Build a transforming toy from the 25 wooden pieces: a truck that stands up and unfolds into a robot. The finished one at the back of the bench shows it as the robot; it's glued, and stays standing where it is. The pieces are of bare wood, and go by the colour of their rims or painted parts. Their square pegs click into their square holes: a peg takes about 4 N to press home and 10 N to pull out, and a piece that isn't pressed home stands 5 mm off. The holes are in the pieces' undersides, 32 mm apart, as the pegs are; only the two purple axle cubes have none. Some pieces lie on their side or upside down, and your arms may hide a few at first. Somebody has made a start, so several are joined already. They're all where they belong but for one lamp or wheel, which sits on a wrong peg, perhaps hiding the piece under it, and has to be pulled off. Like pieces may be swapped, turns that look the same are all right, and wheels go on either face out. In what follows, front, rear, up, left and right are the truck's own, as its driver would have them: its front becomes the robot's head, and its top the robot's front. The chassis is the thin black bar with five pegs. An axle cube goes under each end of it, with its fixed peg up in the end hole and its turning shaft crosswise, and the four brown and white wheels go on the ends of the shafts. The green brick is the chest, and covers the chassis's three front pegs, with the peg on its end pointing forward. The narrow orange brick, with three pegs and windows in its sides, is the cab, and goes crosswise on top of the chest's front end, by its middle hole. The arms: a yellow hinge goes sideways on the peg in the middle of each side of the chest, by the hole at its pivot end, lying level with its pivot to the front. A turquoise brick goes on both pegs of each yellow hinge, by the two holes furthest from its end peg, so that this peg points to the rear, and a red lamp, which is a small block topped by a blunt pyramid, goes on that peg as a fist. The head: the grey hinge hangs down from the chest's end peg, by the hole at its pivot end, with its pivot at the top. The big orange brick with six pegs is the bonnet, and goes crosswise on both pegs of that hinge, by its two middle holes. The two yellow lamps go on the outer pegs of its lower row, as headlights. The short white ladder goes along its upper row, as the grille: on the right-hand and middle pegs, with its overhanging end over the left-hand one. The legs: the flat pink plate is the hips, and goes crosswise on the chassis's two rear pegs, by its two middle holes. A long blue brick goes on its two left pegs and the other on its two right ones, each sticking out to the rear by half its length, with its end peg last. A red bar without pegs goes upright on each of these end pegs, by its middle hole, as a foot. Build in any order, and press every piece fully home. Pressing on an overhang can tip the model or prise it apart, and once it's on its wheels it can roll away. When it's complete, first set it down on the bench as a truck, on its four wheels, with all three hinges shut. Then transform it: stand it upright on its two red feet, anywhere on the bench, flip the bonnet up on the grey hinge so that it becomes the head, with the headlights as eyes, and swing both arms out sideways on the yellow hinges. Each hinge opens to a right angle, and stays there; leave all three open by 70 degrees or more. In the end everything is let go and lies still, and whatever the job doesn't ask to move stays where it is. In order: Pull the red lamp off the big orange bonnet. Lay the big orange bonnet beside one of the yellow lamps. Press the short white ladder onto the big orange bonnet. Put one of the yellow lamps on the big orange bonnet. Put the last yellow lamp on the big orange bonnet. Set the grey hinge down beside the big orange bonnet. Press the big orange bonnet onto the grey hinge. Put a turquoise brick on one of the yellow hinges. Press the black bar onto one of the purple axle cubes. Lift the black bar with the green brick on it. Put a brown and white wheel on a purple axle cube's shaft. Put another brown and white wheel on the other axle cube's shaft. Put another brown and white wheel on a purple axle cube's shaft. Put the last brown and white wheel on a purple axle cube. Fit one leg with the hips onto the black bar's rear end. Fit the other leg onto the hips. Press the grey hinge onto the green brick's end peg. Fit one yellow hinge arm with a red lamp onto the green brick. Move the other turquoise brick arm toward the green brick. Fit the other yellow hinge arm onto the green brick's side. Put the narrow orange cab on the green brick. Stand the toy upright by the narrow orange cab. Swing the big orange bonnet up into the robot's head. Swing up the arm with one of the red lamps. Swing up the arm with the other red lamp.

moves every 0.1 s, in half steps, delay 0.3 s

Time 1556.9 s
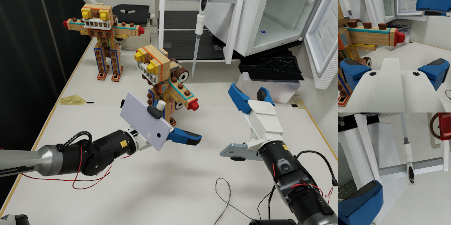C548 R559609372490510599402481493075 L518632364573517566567500425000

L474494477500502500540
L468498472498500501538
L477506480497500502519
L479508483498500504506
L482508486
L482508486
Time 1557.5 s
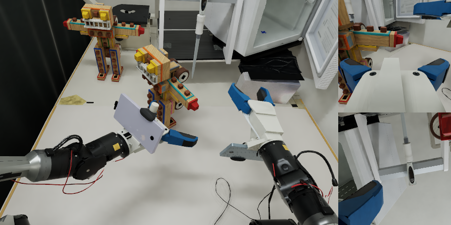C548 R559609372490510599402481493075 L514630361574515565566500425046

L484510487
L484510487
L484510487
L484510487
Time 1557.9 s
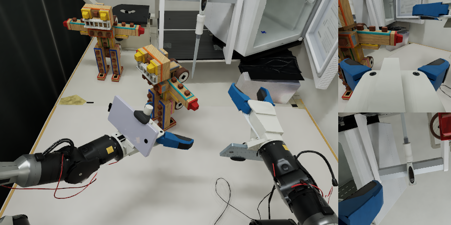C548 R559609372490510599402481493075 L512629358574515565566500425049

L490510490
L495510494
L498510497
L499512498
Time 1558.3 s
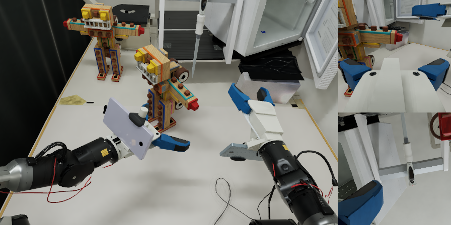C548 R559609372490510599402481493075 L509629356574515566566500425049

L499512498
L499512498
L499510498
L499508498
L500504500
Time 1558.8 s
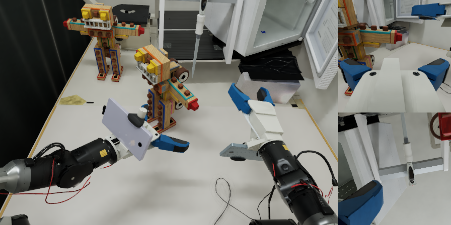C548 R559609372490510599402481493075 L509629356574516566566500425049

hold
hold
hold
hold
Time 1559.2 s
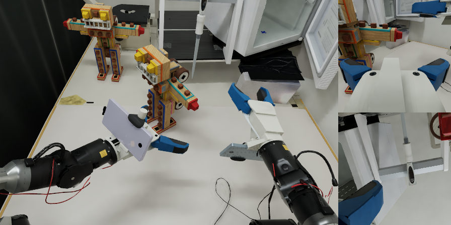C548 R559609372490510599402481493075 L509630356574517565566500425049

hold
hold
hold
hold
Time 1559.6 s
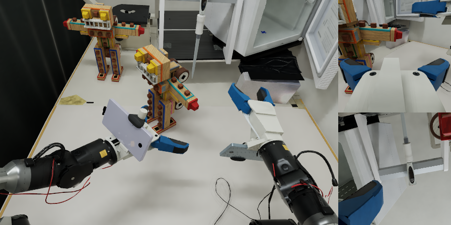C548 R559609372490510599402481493075 L509630356574517565566500425049

hold
hold
hold
hold
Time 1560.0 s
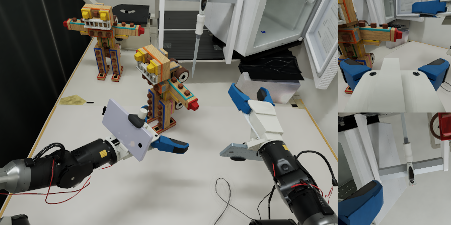C548 R559609372490510599402481493075 L509630356574517565566500425049

hold
hold
hold
hold
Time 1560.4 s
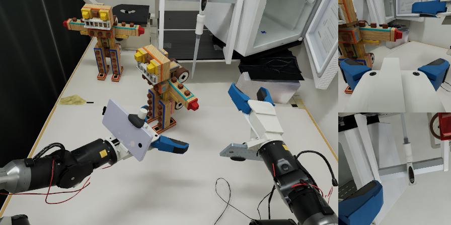C548 R559609372490510599402481493075 L509630356574517565566500425049

done
